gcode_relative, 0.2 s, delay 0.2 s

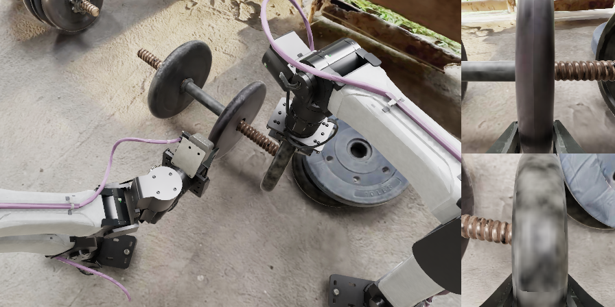R 250 -75 173, 0 4 -100, -31 -95 -4, 30. L 228 86 126, 85 -42 -32, -45 -89 -2, 23. Camera -23 -1 758, 37 6 -93, 18 -98 1

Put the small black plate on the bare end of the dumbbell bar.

T1 G91 G1 X6.3 Y12.9 Z1.0 A-0.2 B-0.2 C-1.9 S0.0
T2 G91 G1 X0.0 Y0.0 Z0.4 A0.0 B0.0 C0.0 S0.0
